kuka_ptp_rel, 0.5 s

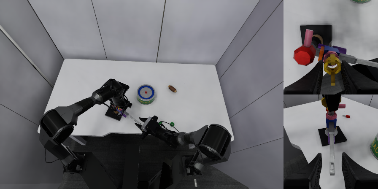R joints 55 93 -16 -1 -48 0, 200 -20 116, 52 75 -42, 82 -57 0, 29. L joints -41 99 -78 6 68 -24, 277 90 159, 9 1 -100, -33 -94 -4, 27. Camera -89 -22 936, 50 -1 -87, 2 -100 2

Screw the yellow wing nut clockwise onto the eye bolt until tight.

R: PTP_REL {A1 0.08, A2 5.16, A3 -2.00, A4 0.22, A5 -3.34, A6 -0.28}
R: GRIP(30.8)
L: GRIP(0.0)
